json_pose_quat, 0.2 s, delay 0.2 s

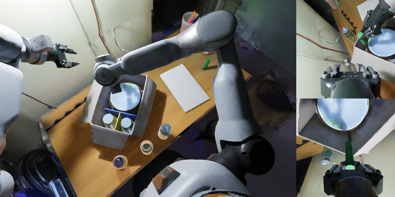R 621 -137 283, 57 -23 -79, 38 92 0, 25. L 693 -15 392, 23 -51 -83, -83 34 -44, 47. Camera 147 11 963, 30 -25 -92, -63 -77 0
{"right": {"position": [0.621, -0.137, 0.283], "rotation": [0.320, 0.184, 0.927, -0.063], "gripper": 0.025}, "left": {"position": [0.693, -0.015, 0.392], "rotation": [0.036, 0.493, -0.819, 0.292], "gripper": 0.047}}

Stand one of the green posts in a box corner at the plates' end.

{"right": {"position": [0.636, -0.141, 0.233], "rotation": [0.318, 0.186, 0.927, -0.065], "gripper": 0.000}, "left": {"gripper": 0.048}}
